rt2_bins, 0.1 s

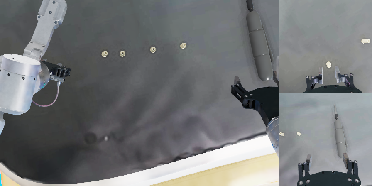R 466 -232 928, 82 10 -56, 14 -99 2, 71. L 527 193 865, 47 -2 -88, -25 -96 -11, 28. Camera 169 4 1776, 31 0 -95, -1 -100 0

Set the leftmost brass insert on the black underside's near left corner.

0 128 128 128 128 128 128 0 128 126 123 127 128 128 156
